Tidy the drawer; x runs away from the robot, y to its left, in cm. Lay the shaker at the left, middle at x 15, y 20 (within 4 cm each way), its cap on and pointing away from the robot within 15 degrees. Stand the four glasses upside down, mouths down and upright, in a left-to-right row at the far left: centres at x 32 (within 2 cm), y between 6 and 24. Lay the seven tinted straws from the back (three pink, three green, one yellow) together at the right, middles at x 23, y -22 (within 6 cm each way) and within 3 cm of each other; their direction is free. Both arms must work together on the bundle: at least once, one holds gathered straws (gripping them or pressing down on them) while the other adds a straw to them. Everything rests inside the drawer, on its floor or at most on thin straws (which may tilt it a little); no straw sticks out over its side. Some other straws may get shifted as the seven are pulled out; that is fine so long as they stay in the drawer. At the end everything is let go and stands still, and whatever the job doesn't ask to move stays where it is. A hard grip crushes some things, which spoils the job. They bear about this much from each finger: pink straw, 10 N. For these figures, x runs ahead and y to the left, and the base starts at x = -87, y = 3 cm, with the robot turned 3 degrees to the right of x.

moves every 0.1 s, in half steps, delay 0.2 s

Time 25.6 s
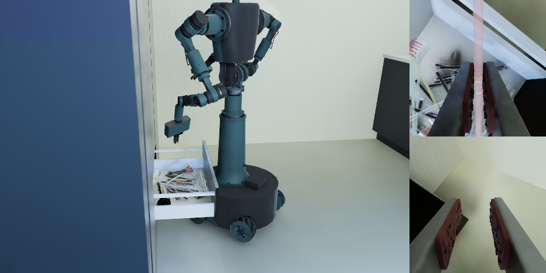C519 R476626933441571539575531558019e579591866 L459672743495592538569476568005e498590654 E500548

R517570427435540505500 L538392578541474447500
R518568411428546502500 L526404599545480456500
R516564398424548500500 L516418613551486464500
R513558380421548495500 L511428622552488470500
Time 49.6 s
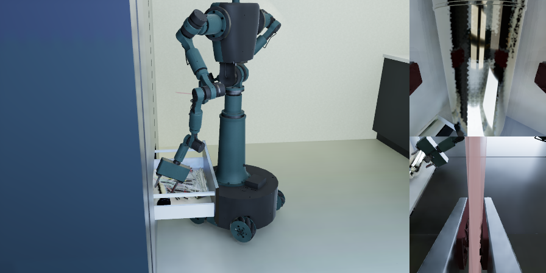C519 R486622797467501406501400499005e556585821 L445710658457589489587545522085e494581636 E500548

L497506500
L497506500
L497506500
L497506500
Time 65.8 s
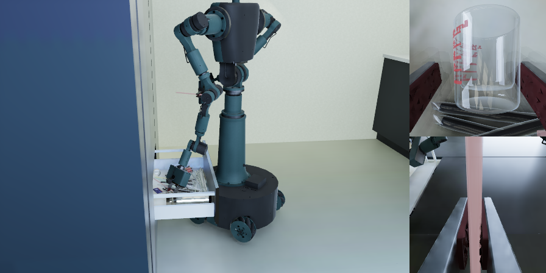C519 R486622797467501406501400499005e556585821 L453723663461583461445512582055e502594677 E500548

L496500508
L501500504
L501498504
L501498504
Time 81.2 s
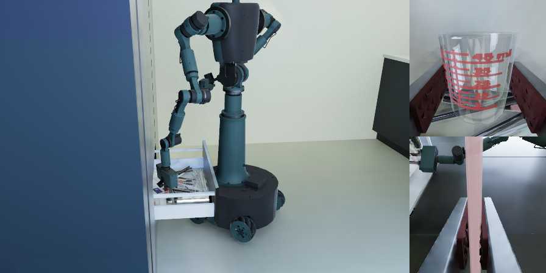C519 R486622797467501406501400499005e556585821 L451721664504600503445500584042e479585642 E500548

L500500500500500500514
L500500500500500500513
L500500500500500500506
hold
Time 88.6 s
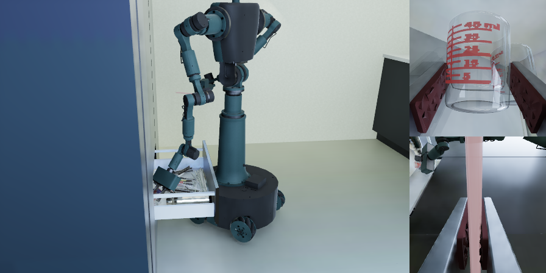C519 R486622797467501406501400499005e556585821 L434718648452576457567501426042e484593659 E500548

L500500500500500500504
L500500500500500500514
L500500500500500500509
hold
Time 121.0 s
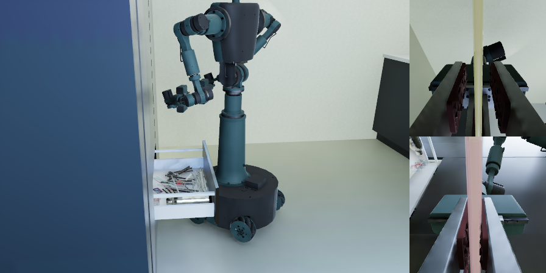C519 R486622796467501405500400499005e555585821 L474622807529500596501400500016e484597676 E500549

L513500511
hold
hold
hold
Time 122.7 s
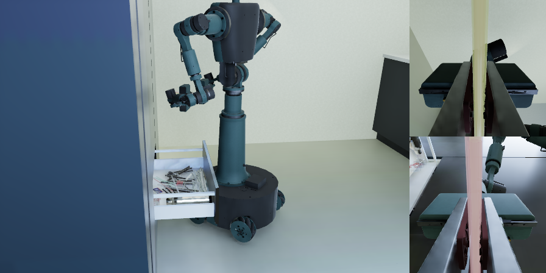C519 R486622796467501406501400499015e555585821 L476622810529500596501400500005e485597679 E500549

hold
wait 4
R504500509 L493500483
R507500517 L489500466
R509502530 L484514440489502505500
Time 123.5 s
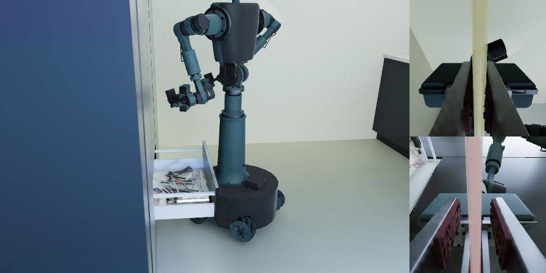C519 R486622797467501405501400499021e555585822 L476621809528500596501400500005e484597676 E500549

R513500542 L482526419480502509500
R516500547 L485544406467502519500e471478400
R516500547 L486556397456504524500e464468398
R511500534 L486562390451506527500
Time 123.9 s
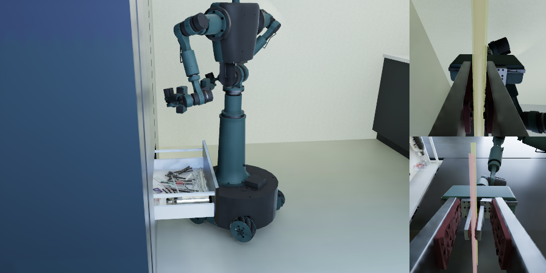C519 R490622805468501405501400499021e556586825 L472626793529517594507401515005e481594662 E500549

R508500521 L486570383446508528500
R504500512 L484568381446510528500
L484568377445510527500
L482572381447510523500
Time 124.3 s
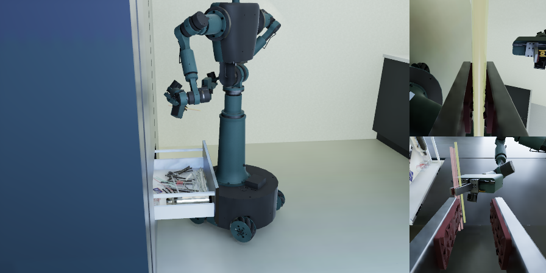C519 R491622810467501405501400499021e556587829 L469640769526557578527418550005e479588646 E500549

L484576384449508519500
L485590403461498511500
L489606419470490502500
L486618442480478492500
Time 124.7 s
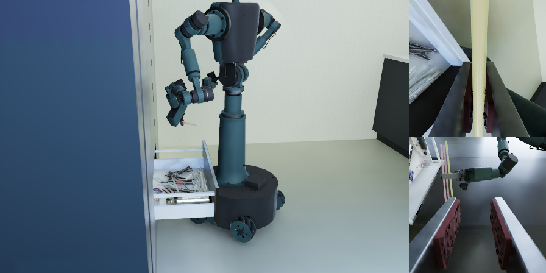C519 R491622810467501405501400499021e556587829 L465658744519584551539446574005e483587643 E500549

L481624462489470488500
L470624489497462485500
L459624512503454483500
L444612532506454484500
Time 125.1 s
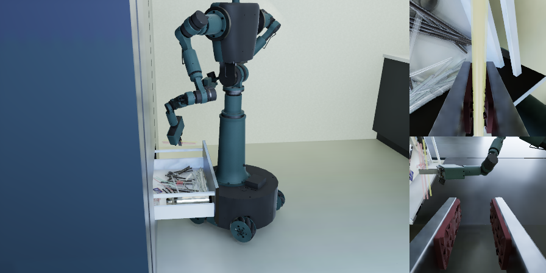C519 R491622810468501405501400499021e556587829 L462686734517588545517452586005e484589648 E500549

L438606544505454487500
L451600552503466490500
L467596560501478494500e420516622
L479564549502488499500
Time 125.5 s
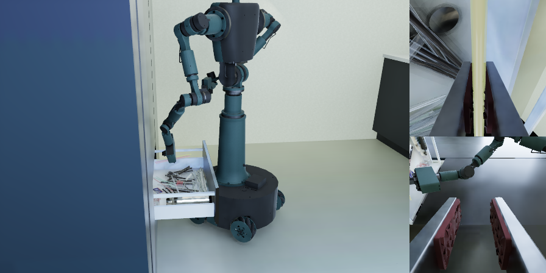C519 R491622810468501405501400499021e556587829 L451711741510585552484450585005e476594665 E500549

L489532537
L498518518
L496506515
L499504506
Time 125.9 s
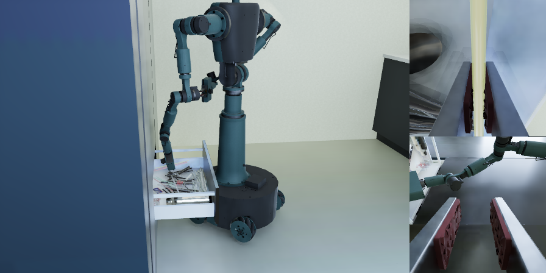C519 R491622810467501405501400499021e556587829 L449721749508584553480449584005e467596683 E500549

L498500504
hold
hold
hold
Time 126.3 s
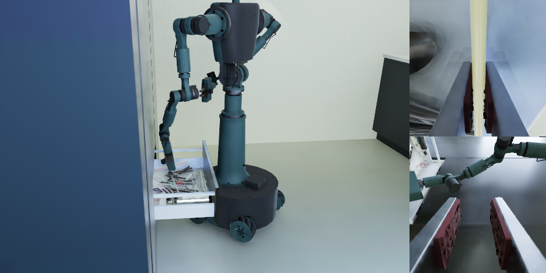C519 R491622810467501405501400499021e556587829 L449721749508584553480449584005e466595685 E500549

L500500500500500500514
L500500500500500500512
hold
hold
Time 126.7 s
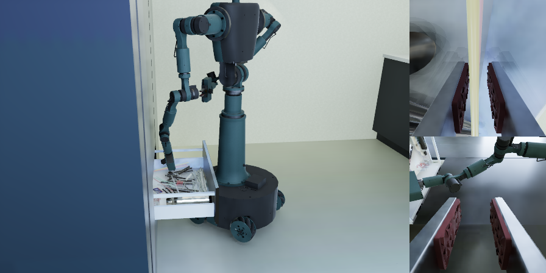C519 R491622810467501405501400499021e556587829 L449721749508584553480449584018e466595685 E500549

hold
hold
L500496497
L500494497
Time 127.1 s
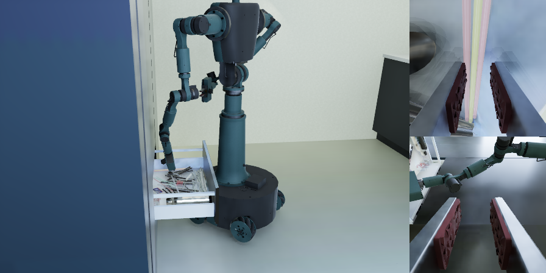C519 R491622810467501405501400499021e556587829 L449721749508584553480449584017e466595684 E500549

L501472480498504504500
L503452463496504505500
L508456445491518519500
L504470433483528532500
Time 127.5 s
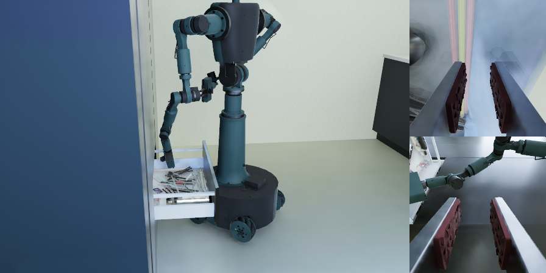C519 R491622810467501406501400499021e556587829 L448714748507584553480449584017e471595675 E500549

L500482431471538538500
L497492431461544542500
L492494427449552542500
L492494423438558537500
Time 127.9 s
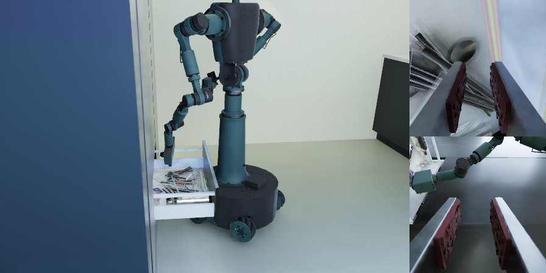C519 R491622810467501406501400499021e556587829 L446710733493594534518468593017e485595666 E500549

L488494428430558525500
L489494432424554514500
L481506445436542506500
L479522453447532501500
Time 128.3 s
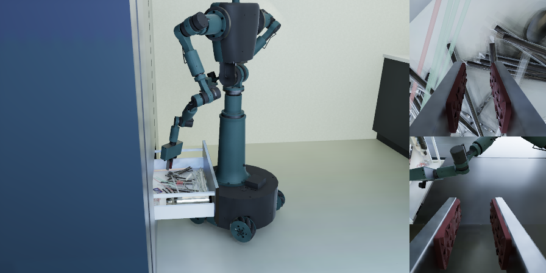C519 R491622810467501405501400499021e556587829 L445709715480597487558523578017e490596673 E500549

L480528472470518499500
L484532487490506500500
L490520493
L496502501
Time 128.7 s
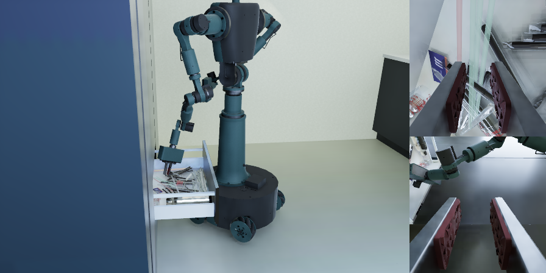C519 R491622810467501405501400499021e556587829 L443716707477591466569540560017e483597684 E500549

hold
hold
hold
hold
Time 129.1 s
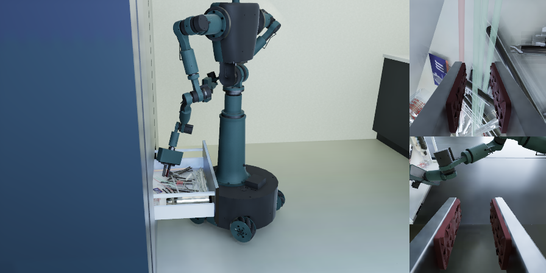C519 R491622810467501405501400499021e556587829 L442716707476591466569541560017e481597686 E500549

L499504498
L498506497502502499500
L498506497
L499506496500502500500
L498504497
L496504498501502502500
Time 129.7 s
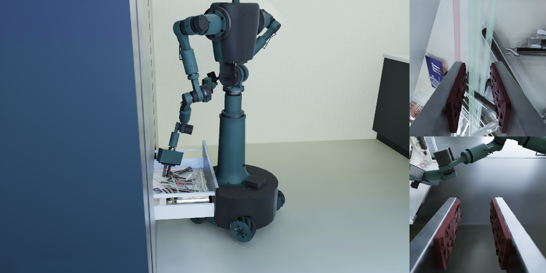C519 R491622810467501405501400499021e556587829 L442717707477591467570539559017e481597686 E500549

L496504498
L498504497500502500500
L498506497
L498506497500502500500
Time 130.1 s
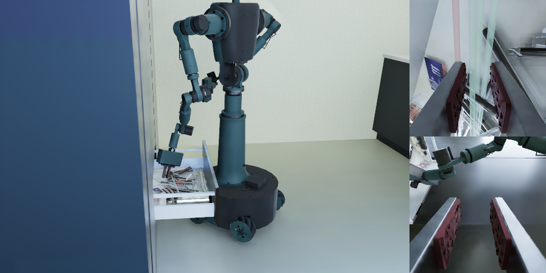C519 R491622810467501405501400499021e556587829 L442718707476591468571539559017e480597686 E500549

L498506497
L499504498
L497504500502502499500
L496506498
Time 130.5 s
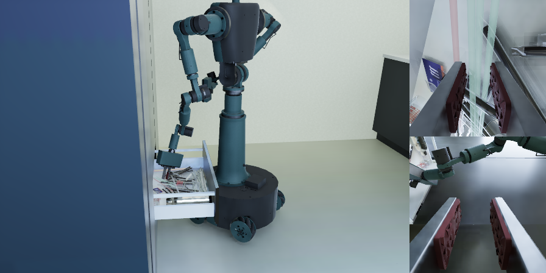C519 R491622810467501405501400499021e556587829 L441719706475591468571539558017e479597686 E500549

L498506497
L499504498
L499506498
L498506497
